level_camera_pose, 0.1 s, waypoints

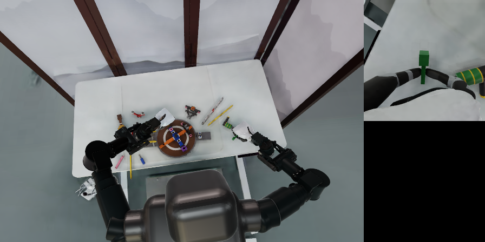R 281 1201 370, -6 99 -9, -66 3 75, 4, tips -28 137 180, -33 160 187, -34 130 137, -57 133 135, -75 133 133. L -93 1139 417, 2 99 -12, 79 6 61, 34, tips 49 125 183, 55 175 190, 48 129 136, 70 130 131, 89 132 128. Camera 1244, -1 93 36, 100 2 0
R570800342494599491434503575004t500500500i500500500m500500500r500500500l500500500 L477785354502599488579506561034t500500500i500500500m500500500r500500500l500500500

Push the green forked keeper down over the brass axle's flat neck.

R569799343492599489434504575000 L477783354500599487579508561031t500499500
